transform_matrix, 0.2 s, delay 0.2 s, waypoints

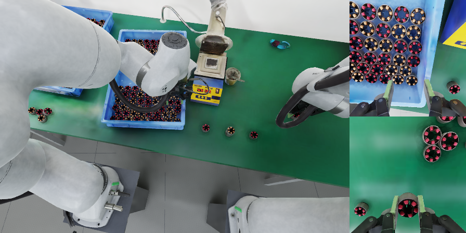R 417 -440 96, -2 1 -100, 3 -100 -2, 34. L 375 72 121, 1 1 -100, 25 -97 -1, 55. Camera -2 -3 831, 40 8 -91, 19 -98 0
right matrix: 0.999 0.027 -0.022 0.417 0.027 -1.000 0.015 -0.440 -0.021 -0.015 -1.000 0.096; gripper: 0.034
left matrix: 0.969 0.248 0.011 0.375 0.248 -0.969 0.010 0.072 0.013 -0.007 -1.000 0.121; gripper: 0.055

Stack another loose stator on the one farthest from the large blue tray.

right matrix: 1.000 0.017 -0.008 0.373 0.017 -1.000 0.006 -0.378 -0.008 -0.007 -1.000 0.102; gripper: 0.000
left matrix: 0.945 0.326 0.000 0.385 0.326 -0.945 -0.003 0.148 -0.001 0.003 -1.000 0.125
